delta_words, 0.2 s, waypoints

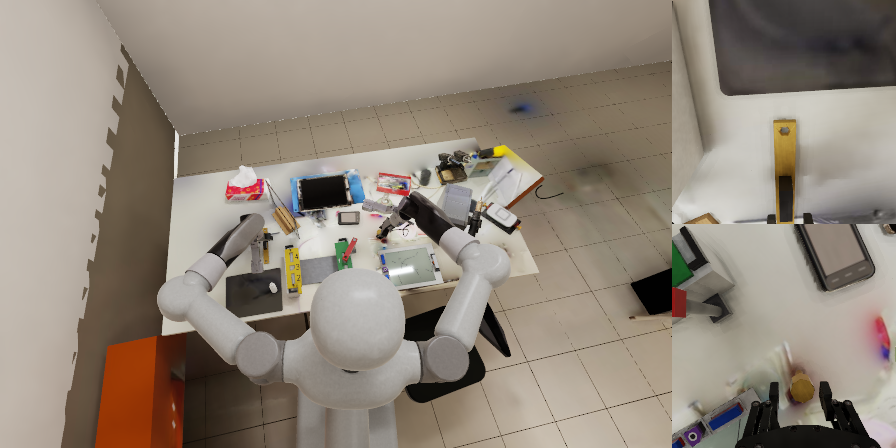R 181 1256 622, -32 94 12, 37 1 93, 39. L -324 1276 592, -4 97 23, -99 0 -14, 26. Camera 1331, -1 89 46, 100 1 0

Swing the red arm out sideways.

R left 10 up 49 near 3 tipaway 1 cw 1 close 39 L right 5 up 45 near 2 tipaway 0 open 1
